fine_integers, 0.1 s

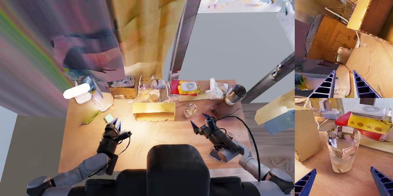R 406 -265 84, 80 47 -37, 50 -87 0, 90. L 378 218 165, 88 -26 -39, -47 -42 -78, 30. Camera 67 40 1239, 39 1 -92, -2 -100 -2
40637,-26489,8367,-23032,-6188,-15595,9033,37758,21807,16481,-18604,14119,-14493,3016

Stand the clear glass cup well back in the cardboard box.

40543,-26429,8176,-23079,-6181,-15508,8976,37467,27646,17261,-20533,12928,-14039,3040
